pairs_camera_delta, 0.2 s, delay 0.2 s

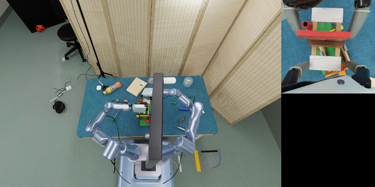R 52 60 1322, -5 73 69, -92 -31 25, 70, tips -5 52 135, -4 141 143, -12 86 85, -30 86 81, -49 91 78. L 31 91 1268, 39 -41 83, 90 36 -24, 65, tips -8 55 136, -8 139 145, 5 86 85, 23 87 81, 41 93 78. Camera 1403, -1 -49 -87

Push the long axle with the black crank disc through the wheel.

R: position x=+8 y=-9 z=-12 rotation rx=+2.1 ry=+0.3 rz=+1.8 grip=+6 thumb thumb_x=+0 thumb_y=+0 thumb_z=+0 index index_x=+0 index_y=+0 index_z=+0 ring ring_x=+0 ring_y=+0 ring_z=+0 little little_x=+0 little_y=+0 little_z=+0 | L: position x=+1 y=+5 z=+2 rotation rx=-0.3 ry=-0.5 rz=+0.5 grip=-44 thumb thumb_x=+0 thumb_y=-1 thumb_z=+0 index index_x=+0 index_y=+0 index_z=+0 middle middle_x=+0 middle_y=+0 middle_z=+0
